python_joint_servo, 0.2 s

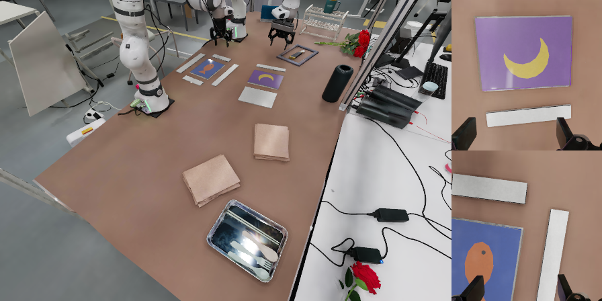R joints 37 13 40 -125 -14 138 -11, 135 25 162, 5 6 -100, 99 14 6, 81. L joints -13 29 -33 -97 14 115 35, 487 114 193, -11 1 -99, -99 -11 11, 86. Camera 819 -1102 767, -30 51 -80, 87 50 -1
right.servo_j([0.642, 0.224, 0.697, -2.185, -0.247, 2.402, -0.189])
right.gripper.move(0.081)
left.servo_j([-0.223, 0.508, -0.577, -1.694, 0.241, 2.014, 0.615])
left.gripper.move(0.086)

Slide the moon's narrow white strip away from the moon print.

right.servo_j([0.661, -0.181, 0.786, -2.455, 0.081, 2.390, -0.298])
right.gripper.move(0.084)
left.servo_j([-0.241, 0.509, -0.588, -1.608, 0.218, 1.954, 0.590])
left.gripper.move(0.088)
